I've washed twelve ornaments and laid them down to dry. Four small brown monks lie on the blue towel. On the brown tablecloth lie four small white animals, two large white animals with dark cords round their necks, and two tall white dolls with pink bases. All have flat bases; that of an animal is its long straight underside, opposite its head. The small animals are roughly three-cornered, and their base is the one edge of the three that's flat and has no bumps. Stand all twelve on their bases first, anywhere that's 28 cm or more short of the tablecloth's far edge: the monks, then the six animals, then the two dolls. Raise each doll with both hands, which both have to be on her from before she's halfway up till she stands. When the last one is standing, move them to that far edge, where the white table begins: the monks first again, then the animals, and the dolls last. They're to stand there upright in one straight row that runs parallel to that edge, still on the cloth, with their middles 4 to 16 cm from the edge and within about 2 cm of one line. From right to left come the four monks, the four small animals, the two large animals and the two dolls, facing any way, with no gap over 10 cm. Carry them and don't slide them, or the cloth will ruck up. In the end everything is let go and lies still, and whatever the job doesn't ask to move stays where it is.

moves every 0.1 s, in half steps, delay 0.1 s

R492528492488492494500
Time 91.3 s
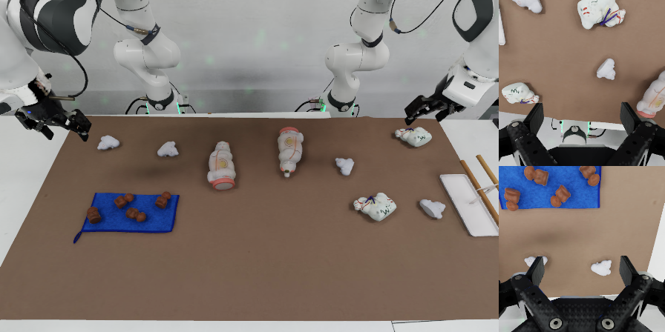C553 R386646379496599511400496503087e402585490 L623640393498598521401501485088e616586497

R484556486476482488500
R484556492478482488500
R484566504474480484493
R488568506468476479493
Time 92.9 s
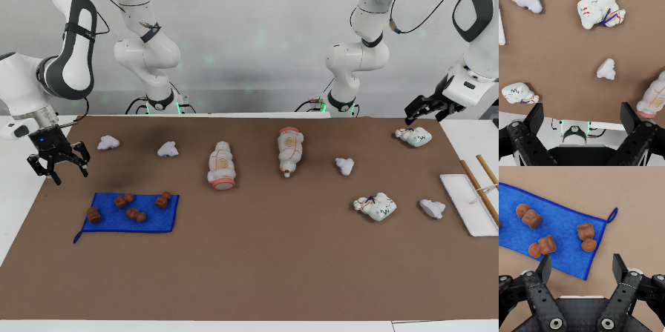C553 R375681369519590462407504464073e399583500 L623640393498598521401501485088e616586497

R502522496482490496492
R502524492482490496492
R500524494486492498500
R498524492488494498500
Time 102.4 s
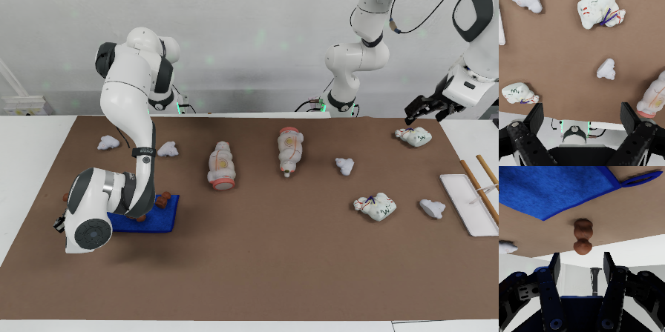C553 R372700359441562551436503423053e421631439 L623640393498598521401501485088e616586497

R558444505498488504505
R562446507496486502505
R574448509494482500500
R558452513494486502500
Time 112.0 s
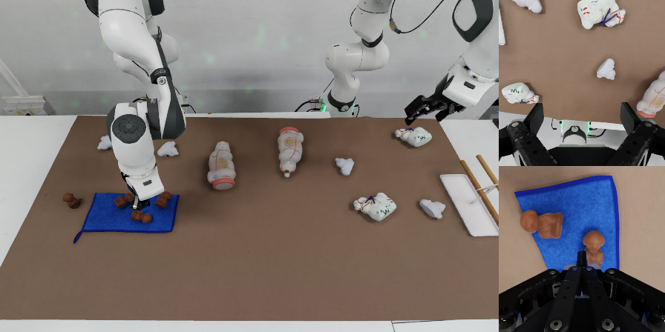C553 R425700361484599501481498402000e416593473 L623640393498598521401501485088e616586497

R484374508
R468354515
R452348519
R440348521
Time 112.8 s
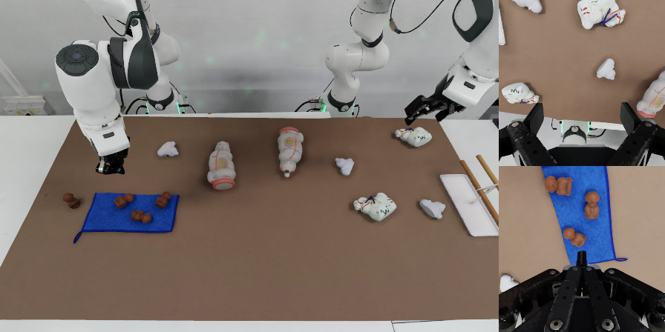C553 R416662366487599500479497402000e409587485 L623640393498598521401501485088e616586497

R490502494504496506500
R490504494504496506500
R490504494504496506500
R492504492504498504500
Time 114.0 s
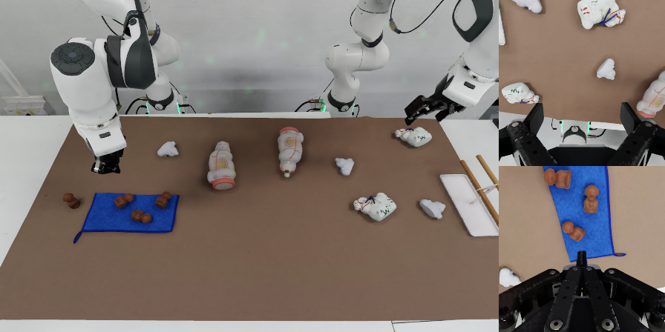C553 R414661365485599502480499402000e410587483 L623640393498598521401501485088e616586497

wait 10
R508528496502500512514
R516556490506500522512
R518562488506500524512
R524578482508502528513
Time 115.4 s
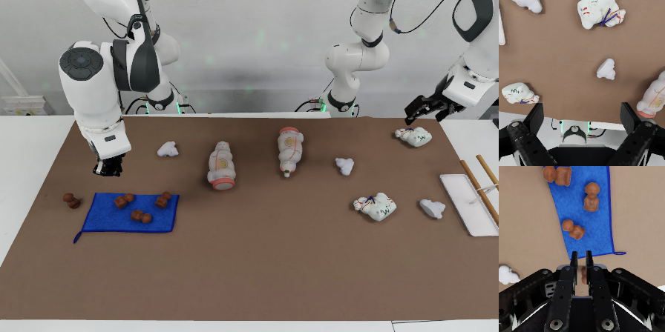C553 R415664365480598503481499402012e411588482 L623640393498598521401501485088e616586497

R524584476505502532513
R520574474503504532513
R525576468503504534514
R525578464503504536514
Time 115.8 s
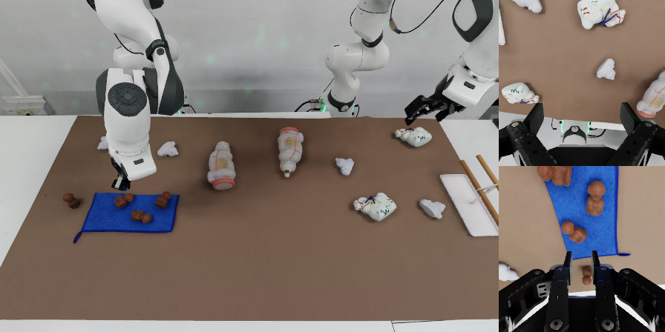C553 R418676364466594507482501402025e416592475 L623640393498598521401501485088e616586497

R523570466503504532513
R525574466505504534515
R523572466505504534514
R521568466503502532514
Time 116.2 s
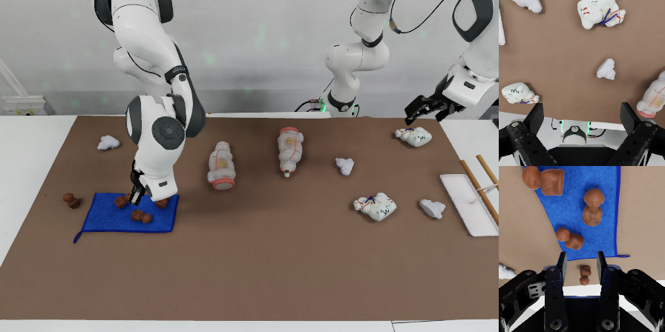C553 R421688362451586511481501402043e423598467 L623640393498598521401501485088e616586497

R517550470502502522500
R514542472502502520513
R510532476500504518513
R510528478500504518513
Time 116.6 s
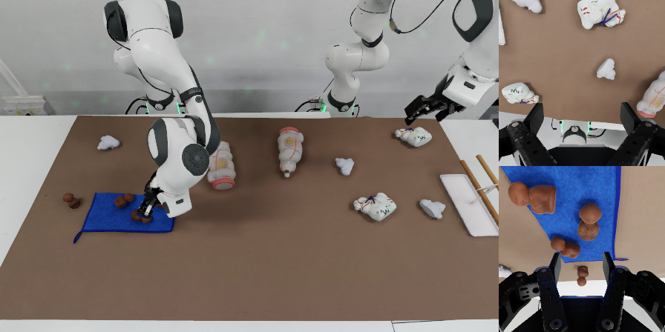C553 R424697359441580513482502402058e430606460 L623640393498598521401501485088e616586497

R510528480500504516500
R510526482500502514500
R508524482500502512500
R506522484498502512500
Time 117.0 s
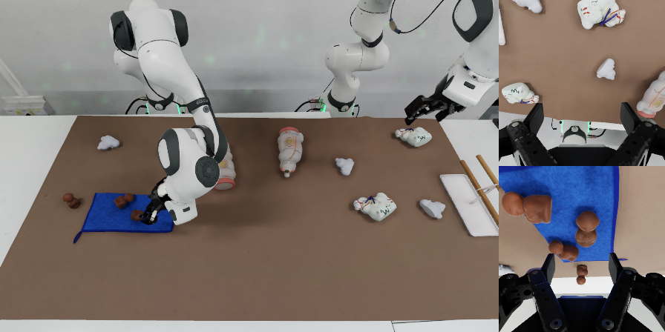C553 R425700358436576514481502402065e433611456 L623640393498598521401501485088e616586497

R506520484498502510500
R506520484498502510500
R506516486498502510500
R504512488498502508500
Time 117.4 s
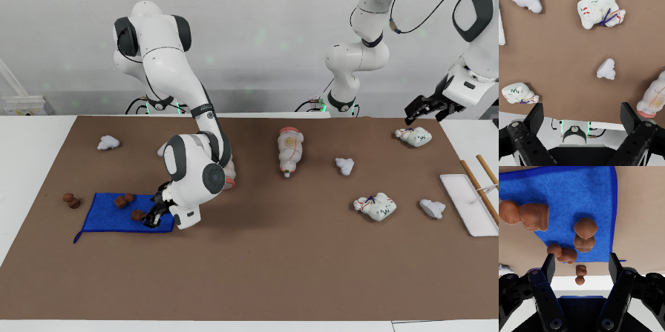C553 R426703357433573515481502402065e435614455 L623640393498598521401501485088e616586497

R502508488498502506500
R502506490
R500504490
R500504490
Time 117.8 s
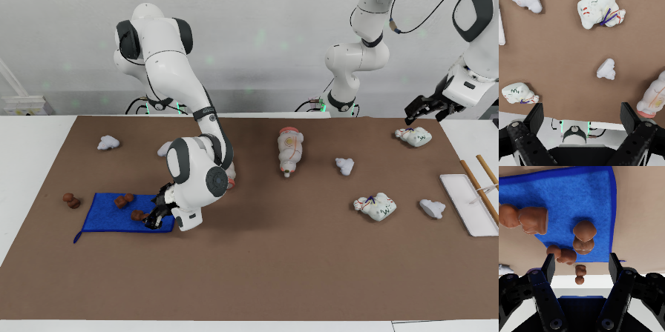C553 R426704357432572515481502402065e435616454 L623640393498598521401501485088e616586497

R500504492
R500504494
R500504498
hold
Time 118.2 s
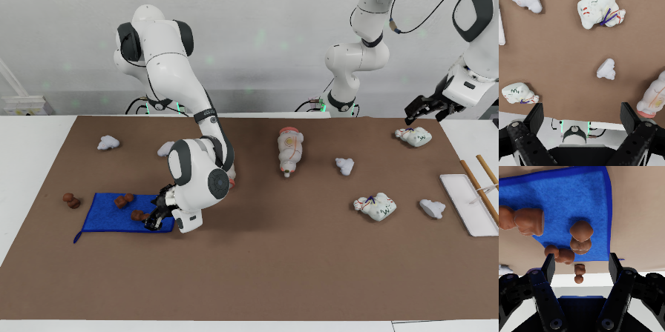C553 R426704356431571515480501402065e436617453 L623640393498598521401501485088e616586497

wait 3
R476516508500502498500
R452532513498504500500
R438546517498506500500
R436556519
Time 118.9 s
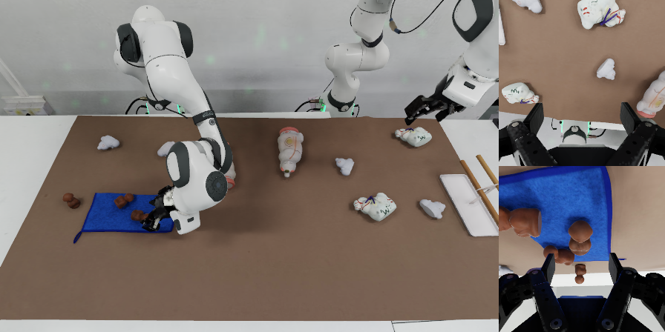C553 R423706356431570516478501402065e435617452 L623640393498598521401501485088e616586497

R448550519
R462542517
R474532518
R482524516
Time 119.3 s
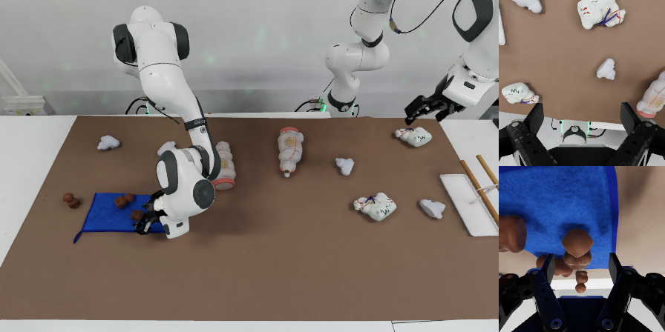C553 R416714357431570517476501403065e433617451 L623640393498598521401501485088e616586497

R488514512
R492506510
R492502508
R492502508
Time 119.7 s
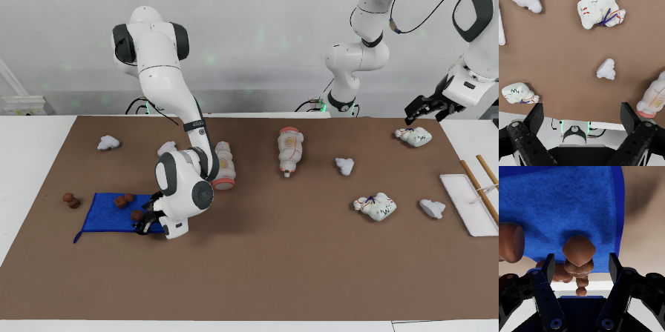C553 R415716358431570517477501403065e433617451 L623640393498598521401501485088e616586497

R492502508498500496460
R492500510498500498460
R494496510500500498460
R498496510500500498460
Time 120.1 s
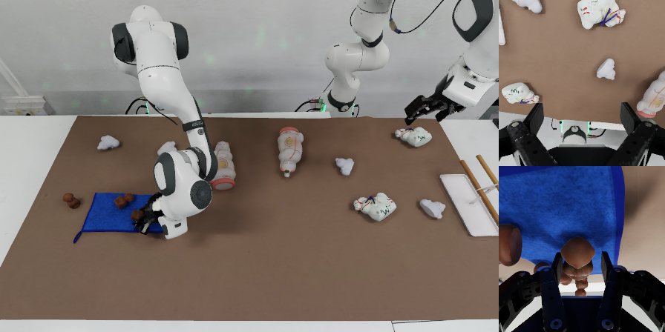C553 R414717358431571516477500403042e433616451 L623640393498598521401501485088e616586497

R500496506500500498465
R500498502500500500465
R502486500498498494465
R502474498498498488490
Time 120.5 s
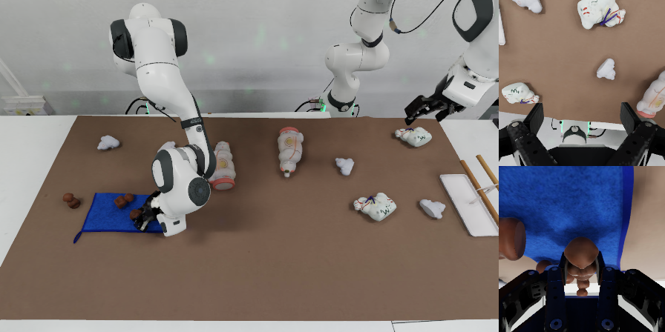C553 R413716359432571516477500403035e432614453 L623640393498598521401501485088e616586497

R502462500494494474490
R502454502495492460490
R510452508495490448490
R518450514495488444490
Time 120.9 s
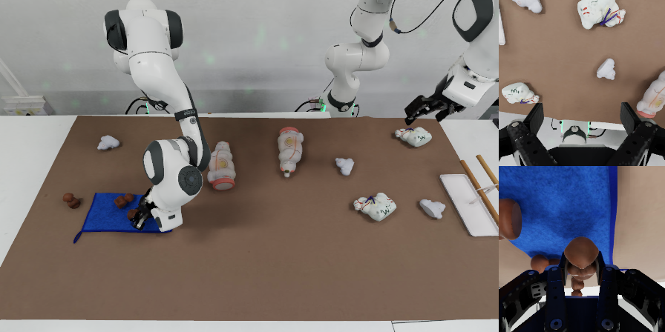C553 R413711357439579510480498402035e428609457 L623640393498598521401501485088e616586497

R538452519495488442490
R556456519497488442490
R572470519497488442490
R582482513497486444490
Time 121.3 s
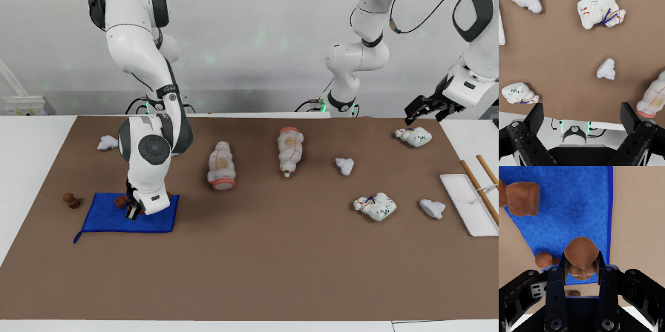C553 R417703358462593504485498401035e419598465 L623640393498598521401501485088e616586497

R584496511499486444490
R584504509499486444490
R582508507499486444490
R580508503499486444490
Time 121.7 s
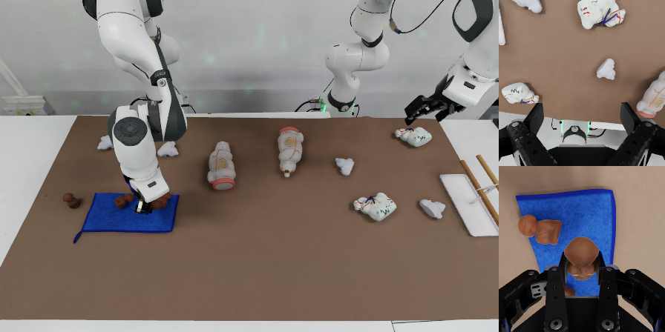C553 R429702360489599500491499400035e415594470 L623640393498598521401501485088e616586497

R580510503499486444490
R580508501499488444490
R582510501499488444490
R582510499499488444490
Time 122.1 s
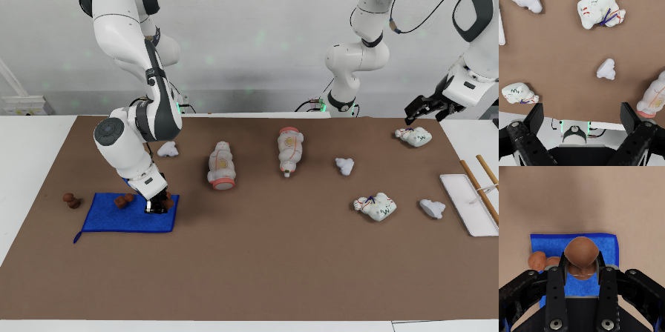C553 R440705362516599500498501400035e413594471 L623640393498598521401501485088e616586497

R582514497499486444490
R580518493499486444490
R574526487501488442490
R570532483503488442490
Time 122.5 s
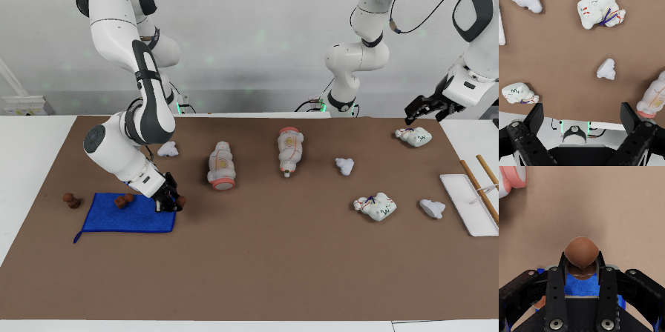C553 R451706364542591502504500400035e411594470 L623640393498598521401501485088e616586497

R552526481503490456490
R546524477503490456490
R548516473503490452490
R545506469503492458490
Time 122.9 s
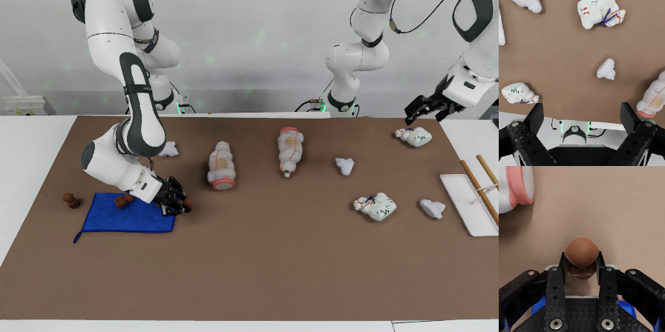C553 R457712366558581506508501400035e408597465 L623640393498598521401501485088e616586497

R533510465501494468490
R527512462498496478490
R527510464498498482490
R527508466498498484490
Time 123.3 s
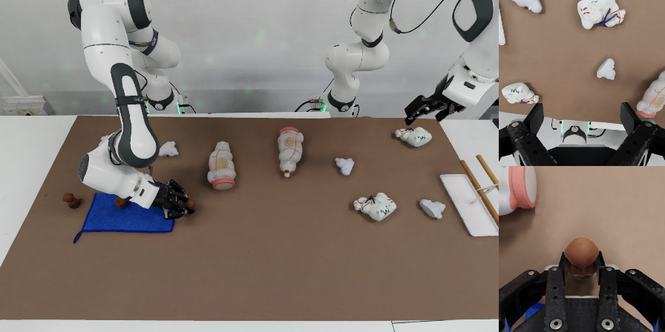C553 R458715367566575509511502401035e407600461 L623640393498598521401501485088e616586497

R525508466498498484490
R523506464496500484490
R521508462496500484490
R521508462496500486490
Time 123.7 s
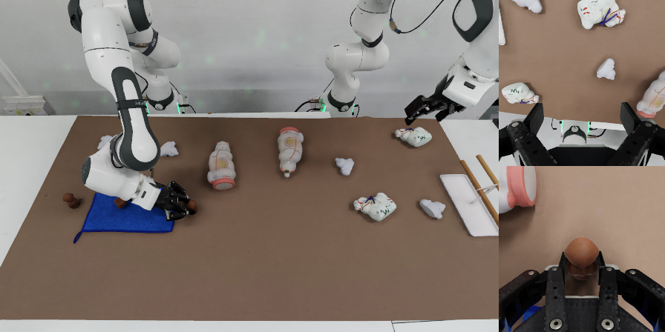C553 R459717367566574509512502401035e407601460 L623640393498598521401501485088e616586497

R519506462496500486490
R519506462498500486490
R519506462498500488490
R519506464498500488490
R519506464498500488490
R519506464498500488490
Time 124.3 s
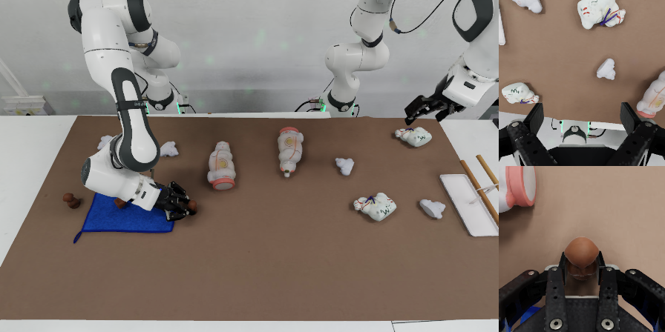C553 R459717367567574509512502401035e407601459 L623640393498598521401501485088e616586497

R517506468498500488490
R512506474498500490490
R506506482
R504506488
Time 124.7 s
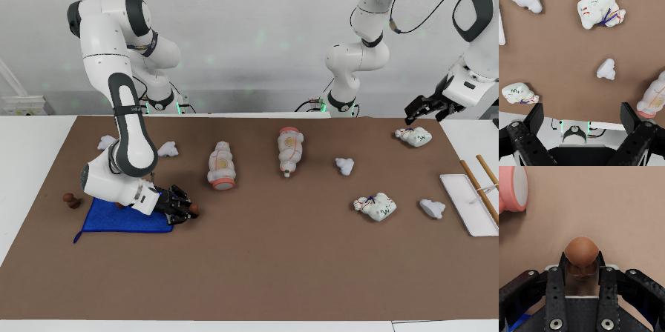C553 R461717364570571509512501401035e406603457 L623640393498598521401501485088e616586497

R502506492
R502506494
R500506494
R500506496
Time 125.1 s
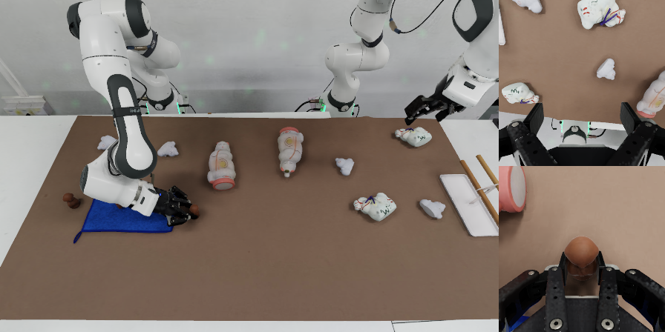C553 R461717363571570509512500401035e406604456 L623640393498598521401501485088e616586497

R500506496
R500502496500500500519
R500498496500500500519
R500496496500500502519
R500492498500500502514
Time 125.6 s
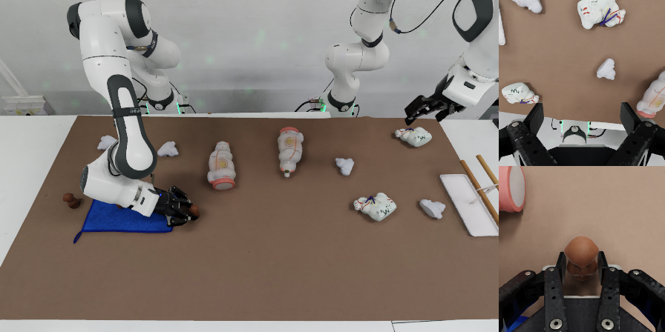C553 R461718363571570509512500401046e406604456 L623640393498598521401501485088e616586497

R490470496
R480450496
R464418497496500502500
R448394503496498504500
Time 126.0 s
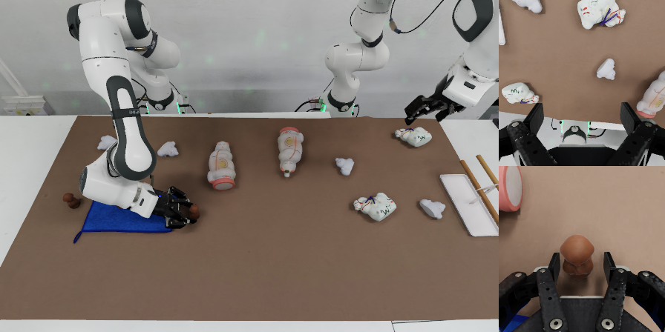C553 R461717361571570508512499401054e406604456 L623640393498598521401501485088e616586497

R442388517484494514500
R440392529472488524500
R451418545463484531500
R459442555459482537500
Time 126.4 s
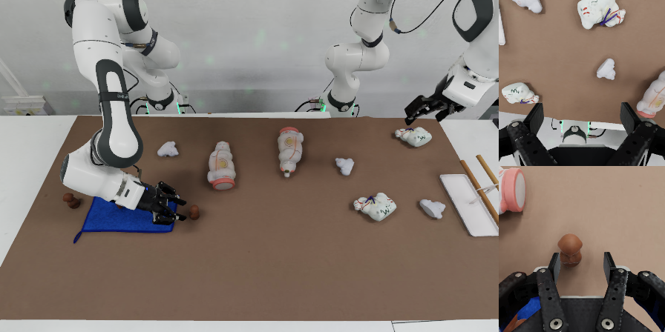C553 R454704358569572503514490401054e404599462 L623640393498598521401501485088e616586497

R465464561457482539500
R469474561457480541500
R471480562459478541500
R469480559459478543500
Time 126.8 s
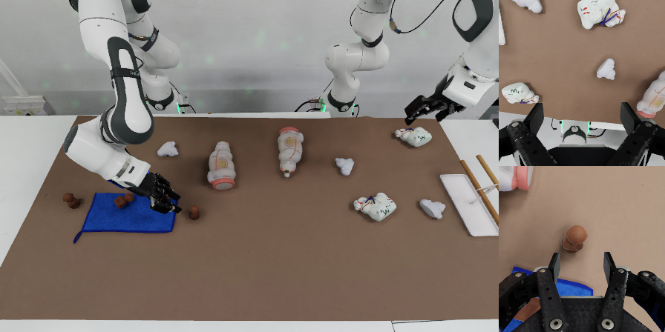C553 R451700361557582492526473407054e406592472 L623640393498598521401501485088e616586497

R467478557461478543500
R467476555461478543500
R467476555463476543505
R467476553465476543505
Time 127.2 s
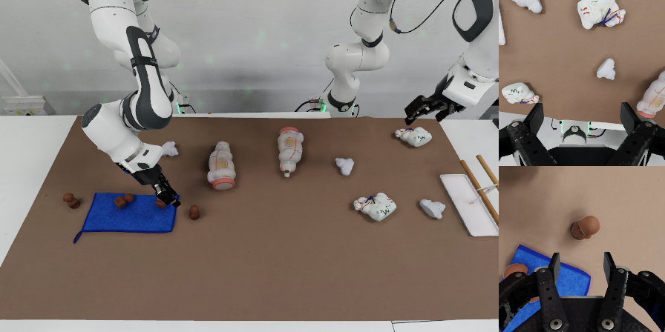C553 R448700365542589481542463417054e408588481 L623640393498598521401501485088e616586497

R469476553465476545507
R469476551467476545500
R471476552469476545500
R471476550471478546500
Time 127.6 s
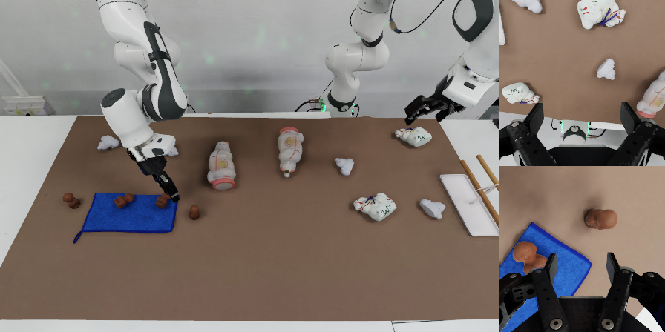C553 R444700368526592471561461430061e410586488 L623640393498598521401501485088e616586497

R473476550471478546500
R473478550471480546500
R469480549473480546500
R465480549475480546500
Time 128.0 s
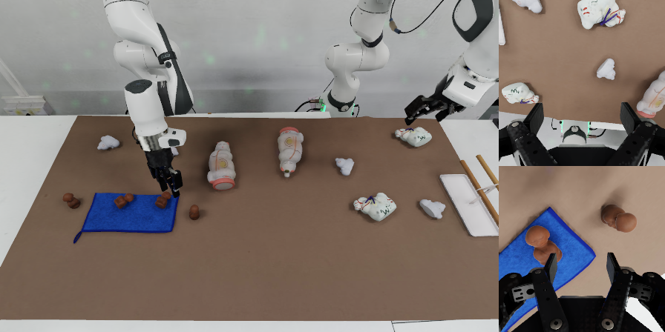C553 R442701371508592462577470444061e410585493 L623640393498598521401501485088e616586497

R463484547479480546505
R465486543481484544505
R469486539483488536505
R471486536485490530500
